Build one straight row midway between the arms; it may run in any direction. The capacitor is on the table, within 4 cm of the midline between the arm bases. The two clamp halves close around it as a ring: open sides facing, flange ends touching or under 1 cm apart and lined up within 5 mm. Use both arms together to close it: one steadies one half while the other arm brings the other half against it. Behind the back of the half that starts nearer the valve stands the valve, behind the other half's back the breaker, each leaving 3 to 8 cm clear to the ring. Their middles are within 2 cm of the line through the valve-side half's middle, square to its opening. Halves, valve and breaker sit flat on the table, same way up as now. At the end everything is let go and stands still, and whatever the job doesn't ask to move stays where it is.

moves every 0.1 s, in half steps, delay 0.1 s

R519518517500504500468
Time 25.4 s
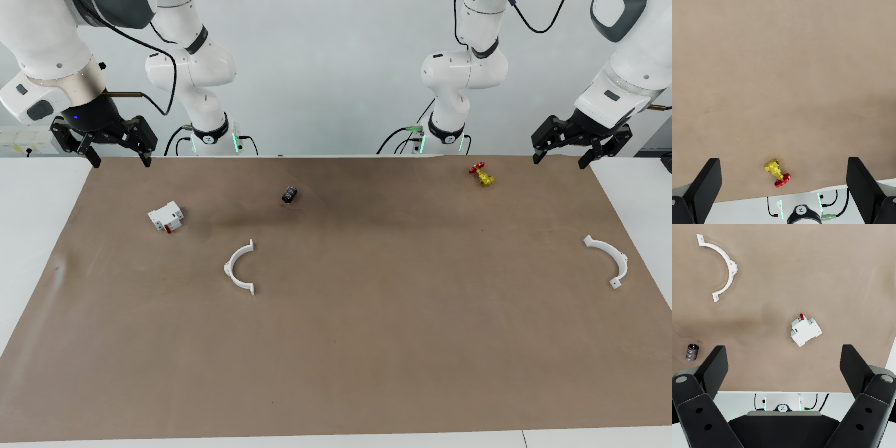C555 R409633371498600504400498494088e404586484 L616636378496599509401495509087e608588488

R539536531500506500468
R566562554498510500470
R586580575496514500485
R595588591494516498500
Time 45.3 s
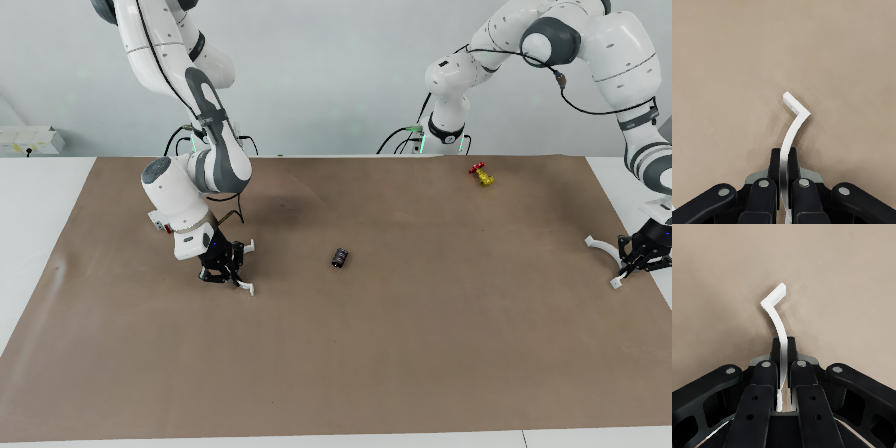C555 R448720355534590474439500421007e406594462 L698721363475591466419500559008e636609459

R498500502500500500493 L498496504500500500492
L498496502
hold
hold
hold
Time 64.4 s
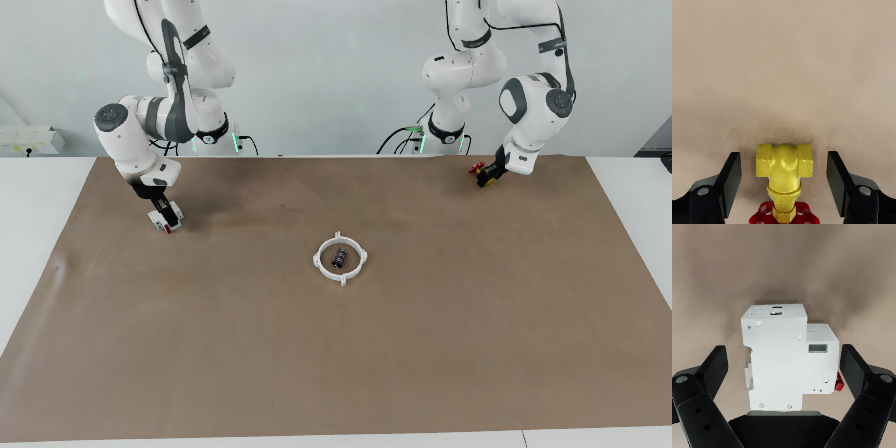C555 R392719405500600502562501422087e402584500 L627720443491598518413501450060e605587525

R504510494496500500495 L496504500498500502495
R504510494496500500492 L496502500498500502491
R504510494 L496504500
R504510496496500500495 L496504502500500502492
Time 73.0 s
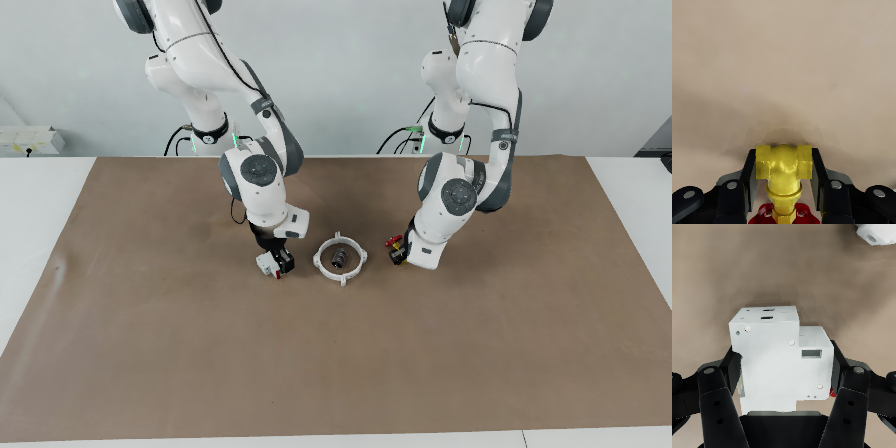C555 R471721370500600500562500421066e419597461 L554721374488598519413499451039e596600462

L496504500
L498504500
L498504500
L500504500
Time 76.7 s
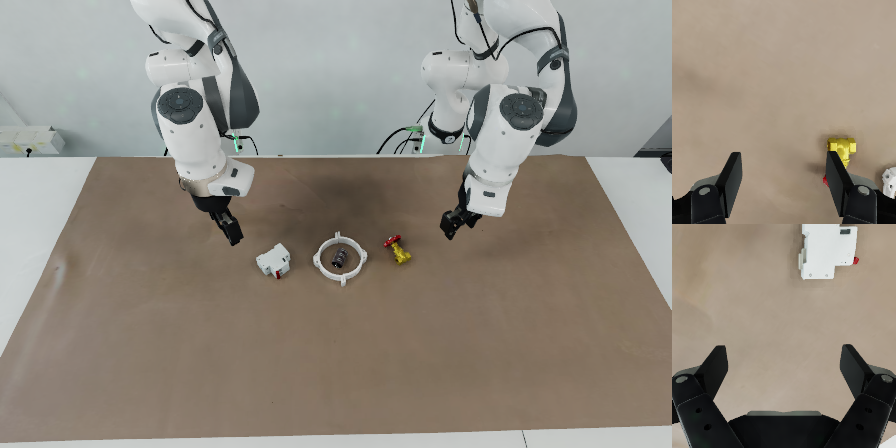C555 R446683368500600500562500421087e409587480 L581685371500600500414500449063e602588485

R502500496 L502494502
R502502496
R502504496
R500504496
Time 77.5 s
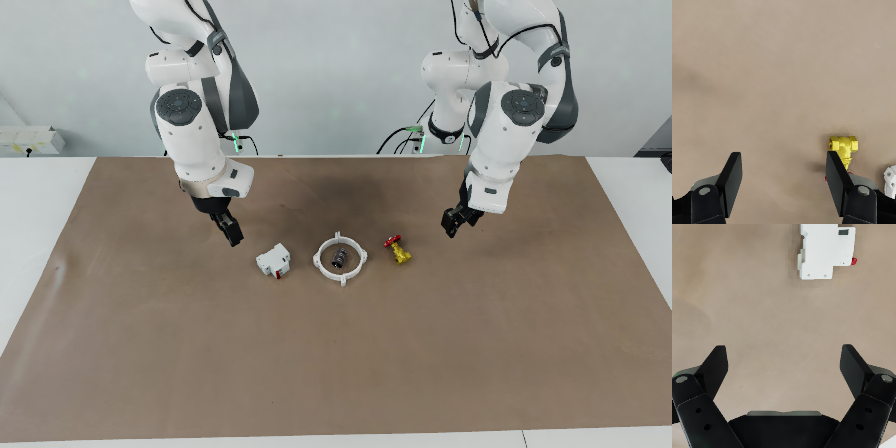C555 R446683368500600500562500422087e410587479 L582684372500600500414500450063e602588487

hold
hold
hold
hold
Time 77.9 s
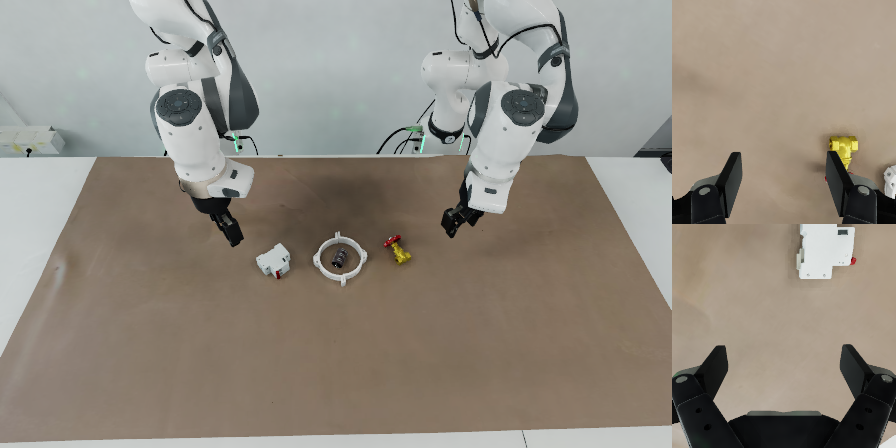C555 R446683367500600500562500422087e410587479 L582684372500600500414500450063e602588487

hold
hold
hold
hold
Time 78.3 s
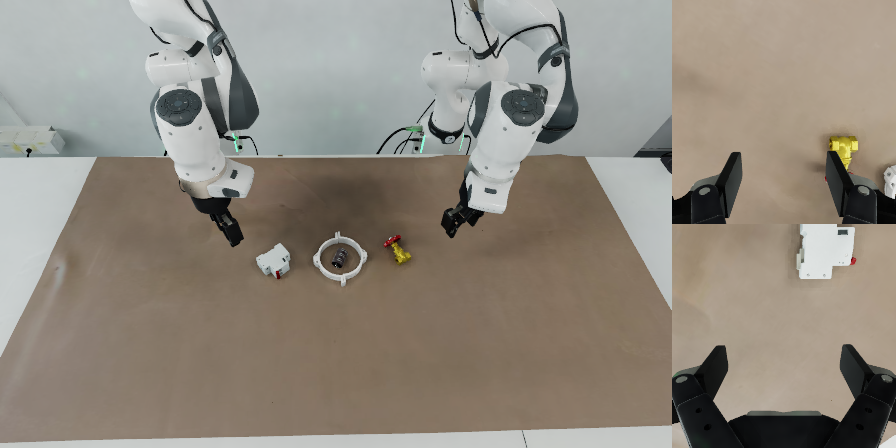C555 R446683367500600500562500422087e410587479 L582684372500600500414500450063e602588486

hold
hold
hold
hold
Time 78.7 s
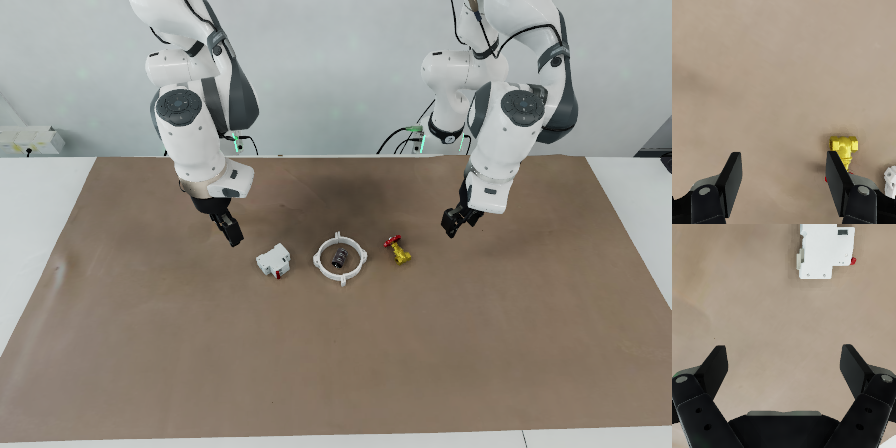C555 R446683367500600500562500422087e410587479 L582684372500600500414500450063e602588486

done
